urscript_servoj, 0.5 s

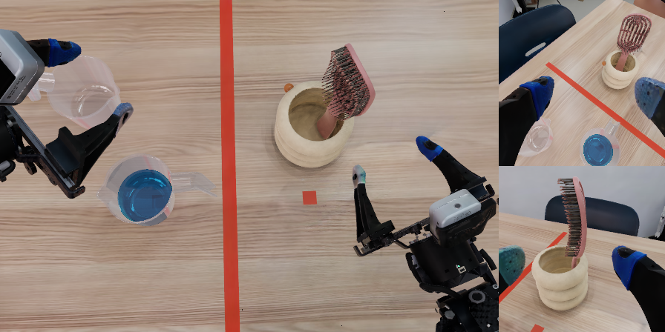R joints -19 47 -21 88 37 5 36, 300 -190 188, 93 38 -2, 38 -93 -2, 75. L joints -21 -47 8 110 -68 -26 54, 340 103 329, 57 -71 -41, -78 -63 0, 71. Camera 127 -26 819, 25 -1 -97, -3 -100 0
servoj([-0.3309, 0.8232, -0.3583, 1.5330, 0.6376, 0.0861, 0.6198]) # right
rq_move(53) # right
servoj([-0.3746, -0.8221, 0.1381, 1.9223, -1.1945, -0.4561, 0.9349]) # left
rq_move(65) # left

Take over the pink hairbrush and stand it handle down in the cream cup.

servoj([-0.3370, 0.8251, -0.3514, 1.5371, 0.6433, 0.0833, 0.6198]) # right
rq_move(51) # right
rq_move(63) # left
